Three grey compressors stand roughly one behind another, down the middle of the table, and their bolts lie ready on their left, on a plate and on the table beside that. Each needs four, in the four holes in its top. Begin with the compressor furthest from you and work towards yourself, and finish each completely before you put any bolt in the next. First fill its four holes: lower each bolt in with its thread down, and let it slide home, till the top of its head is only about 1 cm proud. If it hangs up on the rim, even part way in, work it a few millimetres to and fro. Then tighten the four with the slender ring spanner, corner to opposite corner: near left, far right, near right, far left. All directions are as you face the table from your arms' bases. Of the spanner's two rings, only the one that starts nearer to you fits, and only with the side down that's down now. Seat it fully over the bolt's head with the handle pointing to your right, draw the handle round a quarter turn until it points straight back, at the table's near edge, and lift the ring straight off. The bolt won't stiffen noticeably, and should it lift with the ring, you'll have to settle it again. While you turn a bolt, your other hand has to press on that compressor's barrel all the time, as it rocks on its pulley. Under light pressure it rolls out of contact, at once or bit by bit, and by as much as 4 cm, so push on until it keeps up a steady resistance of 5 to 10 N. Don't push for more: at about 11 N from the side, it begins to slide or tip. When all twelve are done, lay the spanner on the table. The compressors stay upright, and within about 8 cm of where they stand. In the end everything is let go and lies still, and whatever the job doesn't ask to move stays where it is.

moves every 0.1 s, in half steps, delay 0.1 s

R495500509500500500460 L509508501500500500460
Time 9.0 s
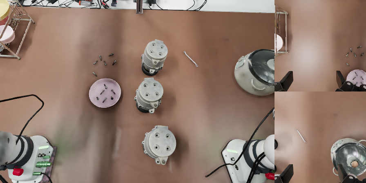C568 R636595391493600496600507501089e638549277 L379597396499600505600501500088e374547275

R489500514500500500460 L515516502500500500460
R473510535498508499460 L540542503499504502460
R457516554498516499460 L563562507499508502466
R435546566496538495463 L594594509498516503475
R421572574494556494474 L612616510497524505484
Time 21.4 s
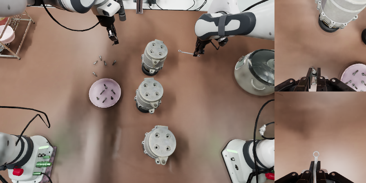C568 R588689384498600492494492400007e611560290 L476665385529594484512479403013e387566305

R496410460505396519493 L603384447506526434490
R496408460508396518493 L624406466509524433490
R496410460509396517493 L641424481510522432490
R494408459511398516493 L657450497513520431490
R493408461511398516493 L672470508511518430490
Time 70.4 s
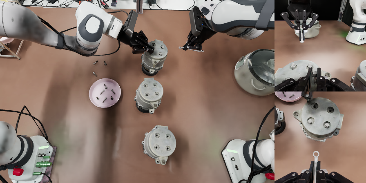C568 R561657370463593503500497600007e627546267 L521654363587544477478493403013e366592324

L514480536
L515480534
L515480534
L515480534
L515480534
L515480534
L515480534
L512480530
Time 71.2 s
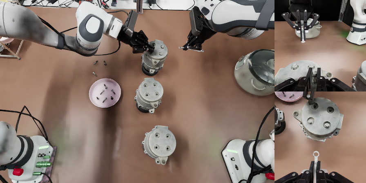C568 R561657370463593503500497600007e627546267 L521654365587543478478494403013e366593325

L510486522
L506490510
L502494504
L500494500
L500494500
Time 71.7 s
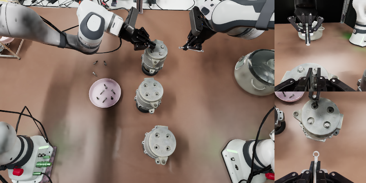C568 R561657370463593503500497600007e627546267 L523652368588542479479496402013e367595326

L500494500
L500494500
L500494500
L499494502
L499494502
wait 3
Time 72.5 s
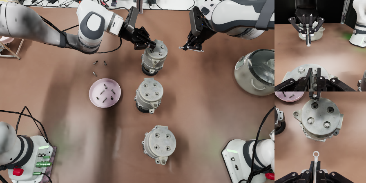C568 R561657370463593503500497600007e627546267 L523652368589541479479495402013e367595326

hold
hold
hold
hold
L498502496
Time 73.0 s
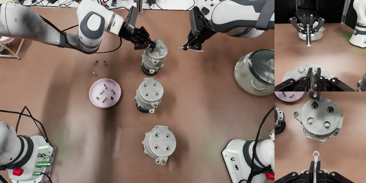C568 R561657370463593503500497600007e627546267 L523651368589542479480494402013e367595326

L500504496
L499510497
L499512497
L499516497
L499518497
L498518499
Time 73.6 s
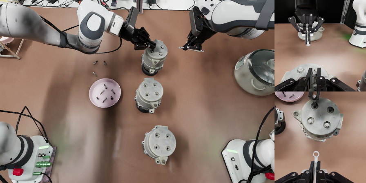C568 R561657370463593503500497600007e627546267 L523652368589541479479494402013e367595326

L498520499
L496522500
L496522500
L496526500
L496528500
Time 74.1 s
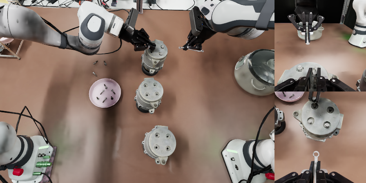C568 R561657370463593503500497600007e627546267 L523654368589541478479493402013e367597326

L496528500
L497526498
L498522499
L498518499506500501490
L498514499506500501490
